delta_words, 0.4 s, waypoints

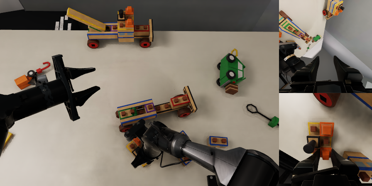R 48 833 167, 0 100 -1, 76 0 65, 30. L -116 537 294, 78 32 54, -16 -72 67, 44. Camera 865, 1 90 43, 100 -1 0

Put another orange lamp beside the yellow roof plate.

R left 1 up 4 tipaway 0 open 15 L open 1
